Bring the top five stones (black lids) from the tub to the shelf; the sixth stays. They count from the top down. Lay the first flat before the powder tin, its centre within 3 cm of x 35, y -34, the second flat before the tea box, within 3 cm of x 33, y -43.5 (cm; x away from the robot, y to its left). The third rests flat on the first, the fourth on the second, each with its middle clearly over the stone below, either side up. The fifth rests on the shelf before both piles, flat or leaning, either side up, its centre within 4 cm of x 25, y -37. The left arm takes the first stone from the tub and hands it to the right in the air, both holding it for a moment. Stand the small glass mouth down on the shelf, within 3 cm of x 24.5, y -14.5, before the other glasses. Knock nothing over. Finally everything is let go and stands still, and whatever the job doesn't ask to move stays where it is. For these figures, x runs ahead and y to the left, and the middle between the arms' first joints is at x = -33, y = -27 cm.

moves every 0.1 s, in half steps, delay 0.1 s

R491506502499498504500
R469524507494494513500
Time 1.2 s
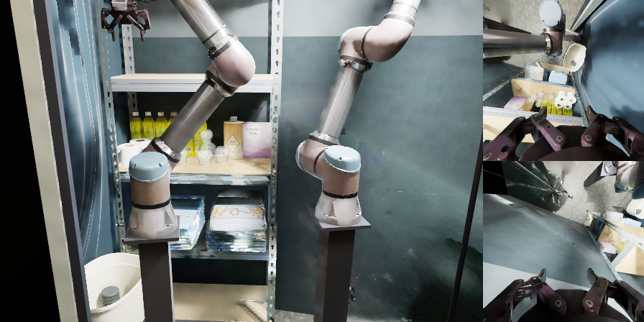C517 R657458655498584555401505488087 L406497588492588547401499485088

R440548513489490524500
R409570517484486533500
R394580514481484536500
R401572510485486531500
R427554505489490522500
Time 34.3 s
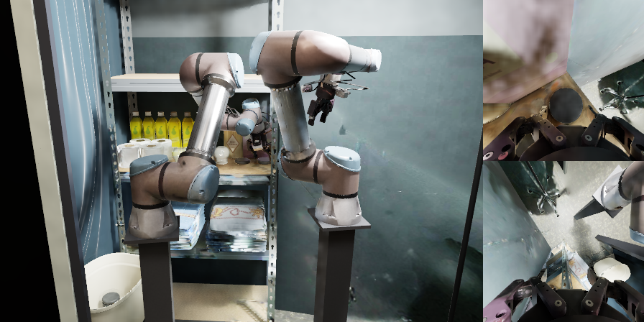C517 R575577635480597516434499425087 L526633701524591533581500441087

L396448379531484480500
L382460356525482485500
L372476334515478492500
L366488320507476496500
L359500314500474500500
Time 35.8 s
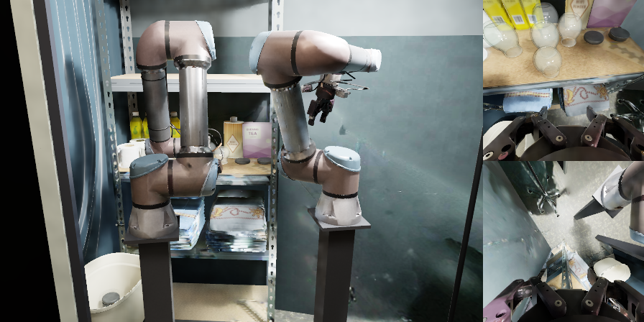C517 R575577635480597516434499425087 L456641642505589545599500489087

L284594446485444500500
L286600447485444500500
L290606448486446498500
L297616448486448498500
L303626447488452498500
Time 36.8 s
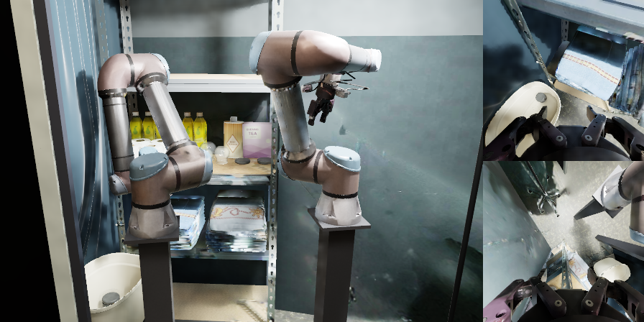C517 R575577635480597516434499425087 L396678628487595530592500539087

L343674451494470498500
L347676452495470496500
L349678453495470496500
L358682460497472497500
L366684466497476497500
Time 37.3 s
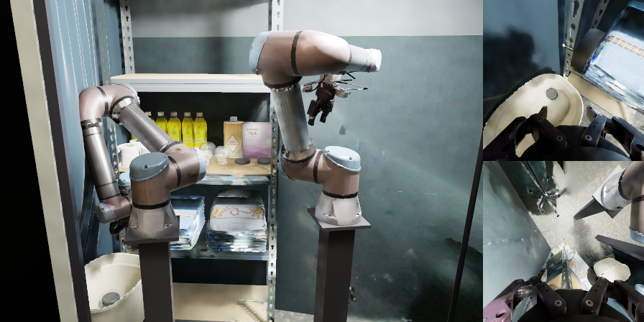C517 R575577635480597516434499425087 L373704621484596525585500553087

L383686480496480499500
L398686491498484499500
L418686503498488499500
L432684511498490499500
L446680521498494499500
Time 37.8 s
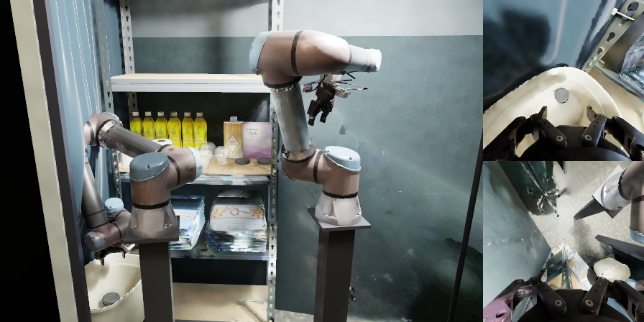C517 R575577635480597516434499425087 L357732620483596522580500561087

L457678527
L464672531
L469666533
L475638528
L480614523
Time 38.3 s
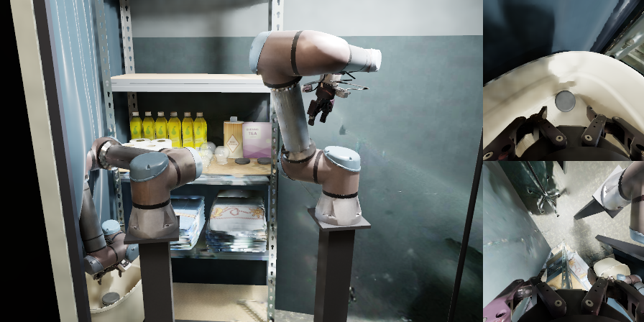C517 R575577635480597516434499425087 L351758625483596522579500562087

L487576515
L493546508
L497524503
L500512500
L500506500
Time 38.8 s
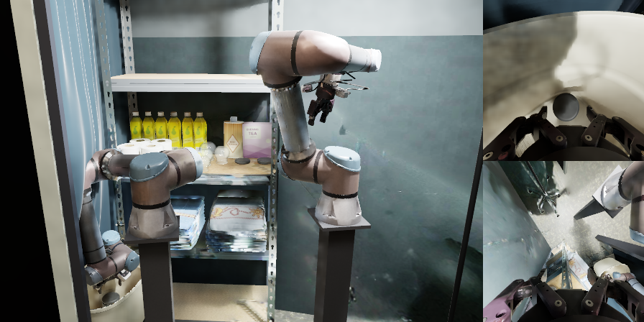C517 R575577635480597516434499425087 L349767626483596522579500562087

hold
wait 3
L498516499
L498534499
L498556501
L495574503
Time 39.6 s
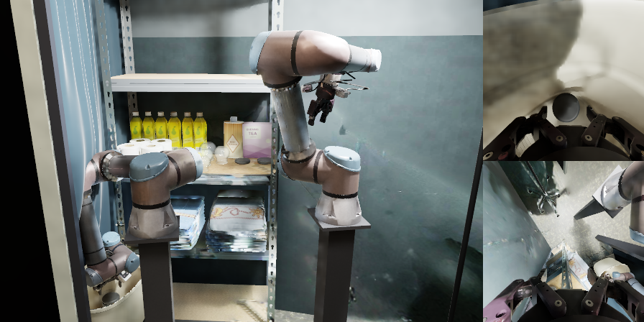C517 R575577635480597516434499425087 L349770627483596521579500562087

L497574503
L497570503
L498550501
L499534502
L499520502500500500460
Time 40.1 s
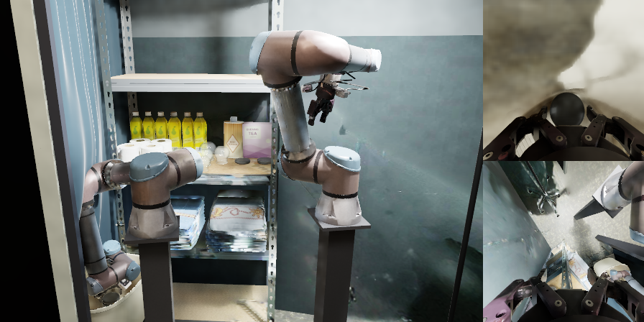C517 R575577635480597516434499425087 L349780627483596521579500562087

L500510500500500500460
L500504500500500500460
hold
L501482498500500500460
L501466496500500500460
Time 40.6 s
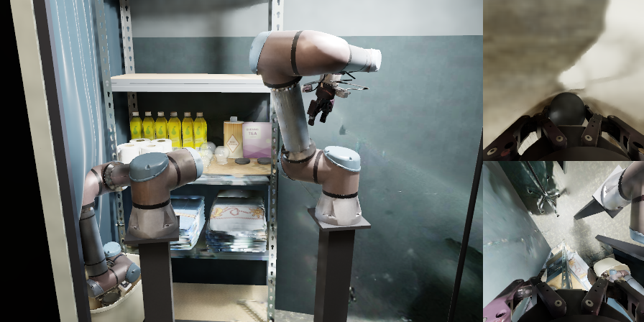C517 R575577635480597516434499425087 L349781627483596521579500562078

L504428493500500500460
L502392494
L509350484
L517318472
L525292464
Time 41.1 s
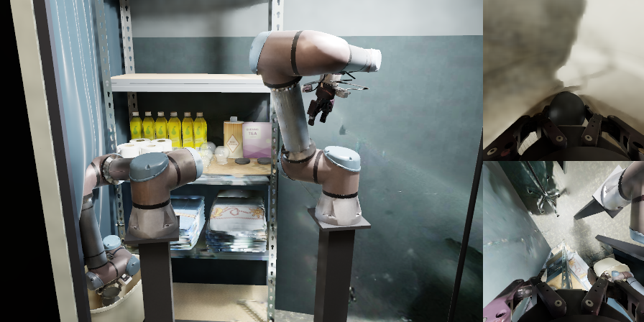C517 R575577635480597516434499425087 L350768625483596521579500562078

L532276455
L532282455
L532292457
L525330464
L521366473
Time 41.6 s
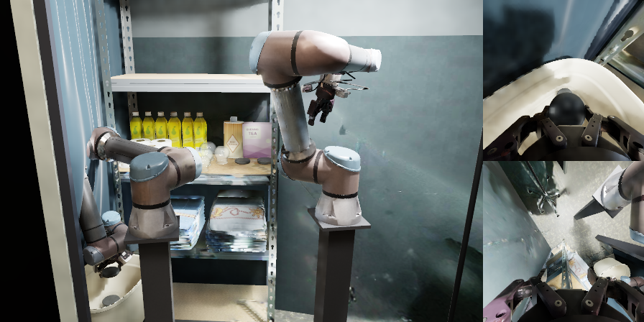C517 R575577635480597516434499425087 L355736619483596521579500562078

L512410481
L507444490
L502468494
L498482499
L498488501
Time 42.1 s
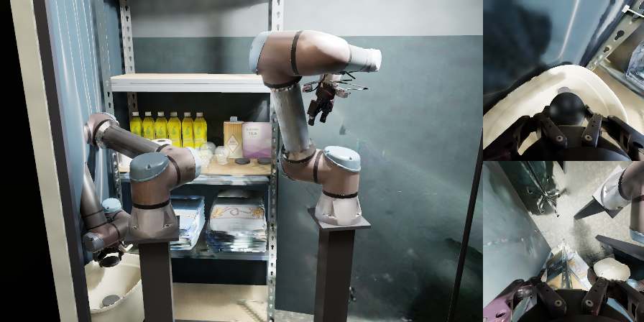C517 R575577635480597516434499425087 L357726616483596521579500562078

L496492501
L496494501
L496494501
L496496501
L496496501
L496496501
L496496501
L498496501
L498496501
L498496501
L498496501
L498496501
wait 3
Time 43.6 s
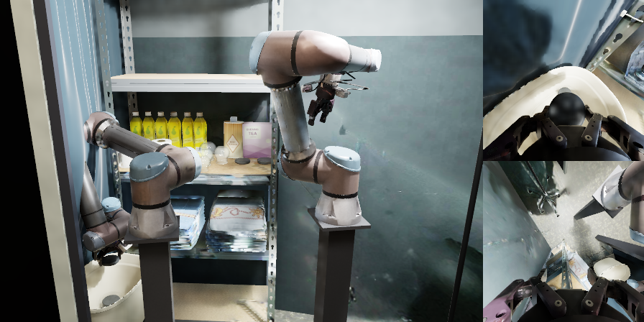C517 R575577635480597516434499425087 L357725616482596521579500562078

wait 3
L511488503
L524476505500504500490
L550442513502508501490
L573414520504514501490
L598380527504518501490
L619356534506522502490
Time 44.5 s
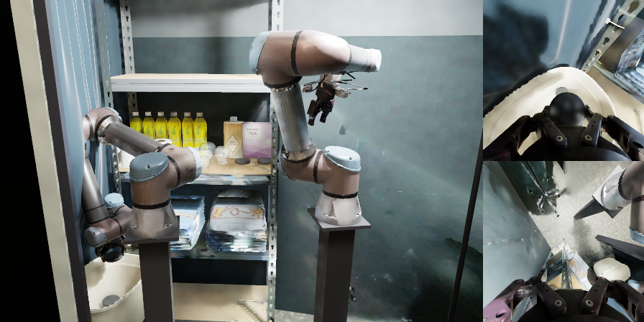C517 R575577635480597516434499425087 L365716618483596523581500558078

L633338538505526504490
L643328539505528504490
L649322540505528504490
L651320539505528504490
L656324538506528502490
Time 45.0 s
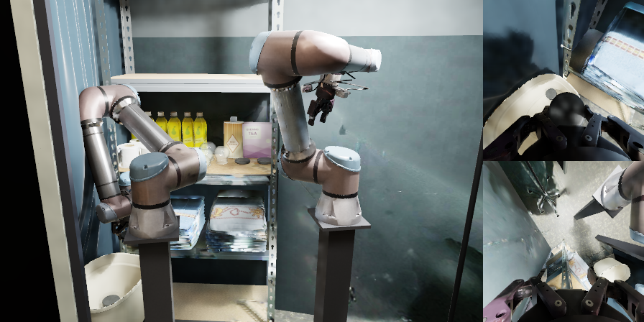C517 R575577635480597516434499425087 L383693624485595528588500547078

L659328539506526502490
L668336540508526502490
L674342539509524505490
L682352540511522505490
L689362540513520506490
